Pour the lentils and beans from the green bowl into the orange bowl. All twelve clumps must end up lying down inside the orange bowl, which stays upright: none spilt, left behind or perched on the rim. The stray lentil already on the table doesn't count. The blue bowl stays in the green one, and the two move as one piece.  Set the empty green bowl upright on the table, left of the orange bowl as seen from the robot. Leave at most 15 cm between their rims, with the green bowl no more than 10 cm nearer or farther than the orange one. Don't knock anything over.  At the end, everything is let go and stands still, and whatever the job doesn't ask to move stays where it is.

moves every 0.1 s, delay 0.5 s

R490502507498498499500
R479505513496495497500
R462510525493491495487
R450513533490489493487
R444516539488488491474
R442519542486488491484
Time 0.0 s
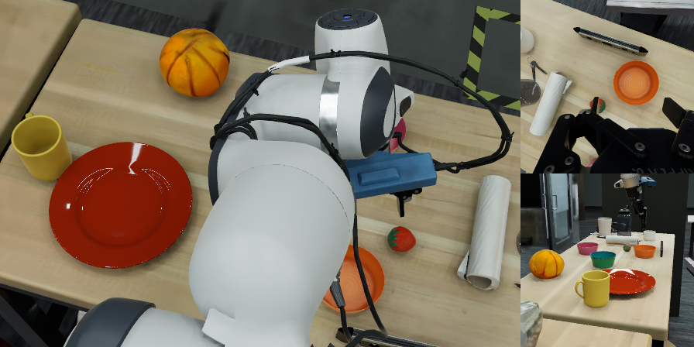C559 R541727365519594471402516488089e491623279

R443521544486488490469
R445523545486488490479
R447525546486487490471
R447527546485487489477
R449529545485486489484
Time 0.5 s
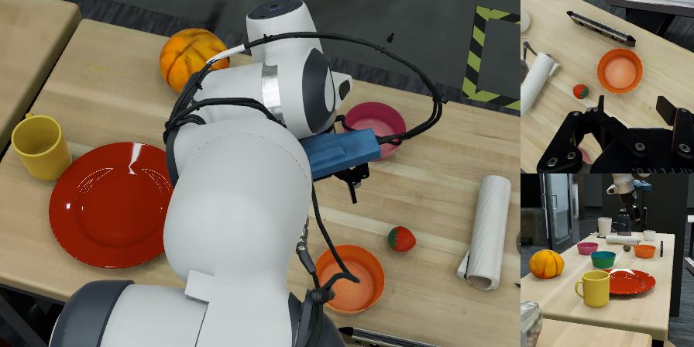C559 R522733376529590467406520472065e489625289

R450531544484486488494
R459529538486487489500
R468526533487489489500
R483516524491493492500
R493506516495497495500
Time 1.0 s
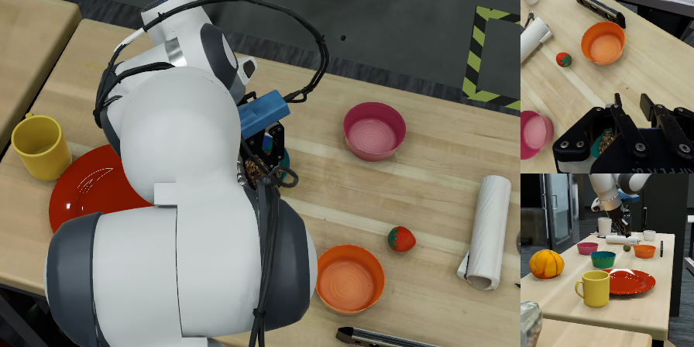C559 R499743390545581461416523451031e483633310

R500498510497500497500
R503492506
R504491504
R504493503
R503496502
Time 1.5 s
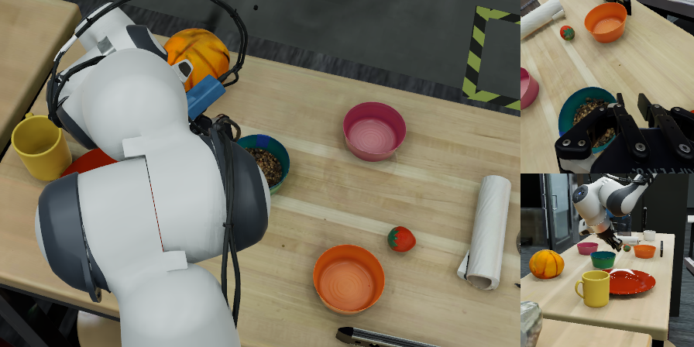C559 R486754399558570459427523436028e475644327

R502499501
hold
hold
hold
hold
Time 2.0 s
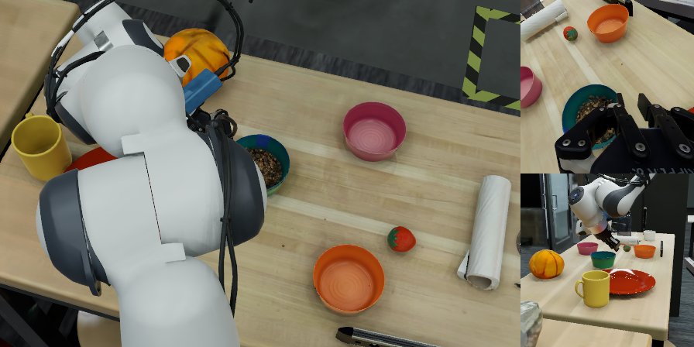C559 R486752401559569458426524437028e475646329

hold
hold
R503506500
R507513501
R509522503
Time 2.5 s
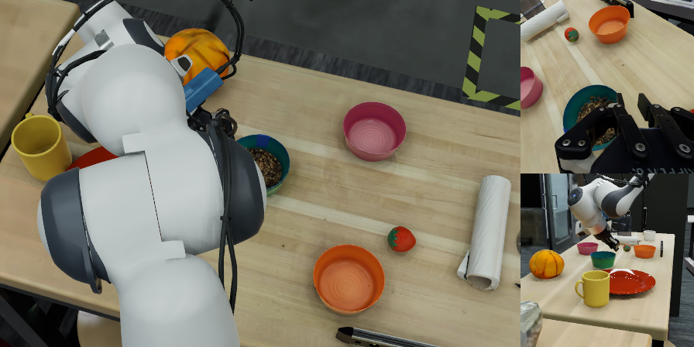C559 R487752401559568457427523436028e475647330

R509528504
R506530506
R504529507
R503526508
R502524509503500501500
R502517508504500501500
R501512507504500501500
R501507506504500500500
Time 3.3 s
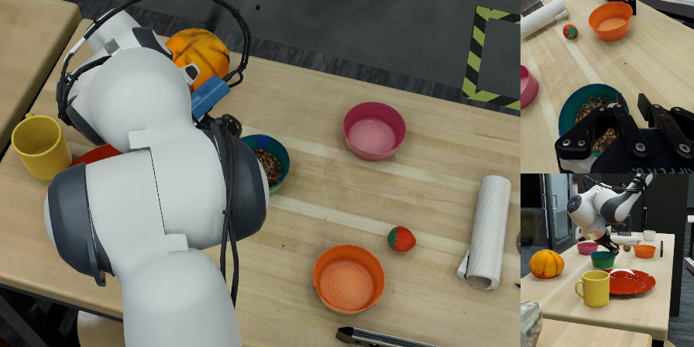C559 R490759401560567455427522436028e475650333

R500505505504500500500
R500505505504500500500
R499505505503501500500
R500504503
R500503501
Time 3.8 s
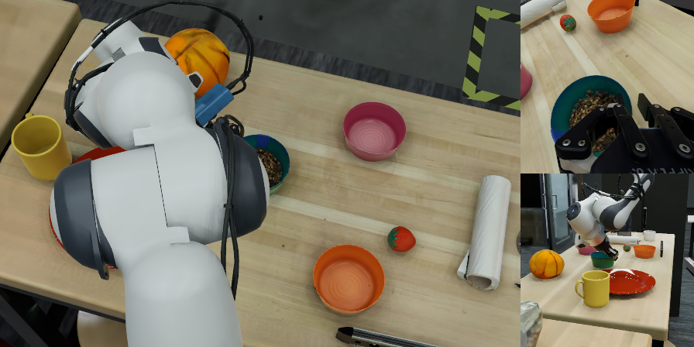C559 R490764402559567455427522435028e475652335

R500503501
hold
hold
R498500499
hold
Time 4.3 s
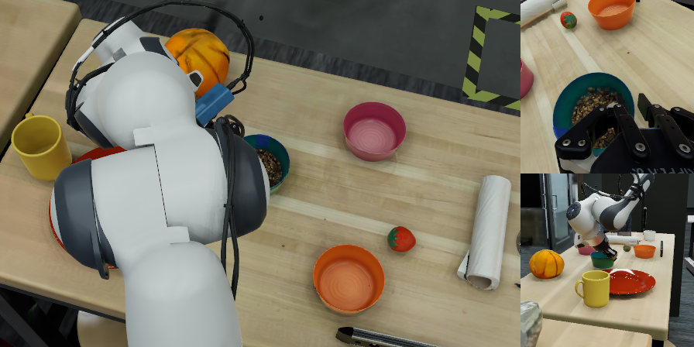C559 R491765403559568457427523436028e475653335

hold
hold
hold
R500499499500500501472
R500499499500500501472
